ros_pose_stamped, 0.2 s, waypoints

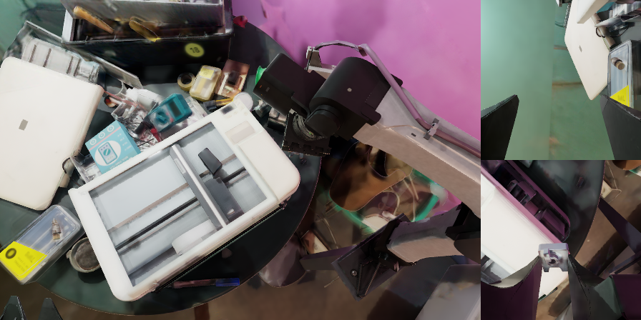R 279 -213 204, 27 -23 -94, -68 -73 -2, 26. L 284 330 191, 80 -59 -12, -12 4 -99, 86. Camera 150 7 764, 28 -18 -94, -53 -85 1
right_pose: {position: {x: 0.2792, y: -0.2129, z: 0.2036}, orientation: {x: 0.915, y: -0.363, z: 0.168, w: 0.058}}
right_gripper: {position: 0.0264}
left_pose: {position: {x: 0.2840, y: 0.3298, z: 0.1906}, orientation: {x: -0.352, y: 0.660, z: -0.599, w: 0.286}}
left_gripper: {position: 0.0862}

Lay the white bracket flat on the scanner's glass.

right_pose: {position: {x: 0.2906, y: -0.1428, z: 0.2251}, orientation: {x: 0.955, y: -0.257, z: 0.149, w: 0.010}}
right_gripper: {position: 0.0000}
left_pose: {position: {x: 0.2839, y: 0.3296, z: 0.1905}, orientation: {x: -0.352, y: 0.660, z: -0.599, w: 0.286}}
left_gripper: {position: 0.0869}
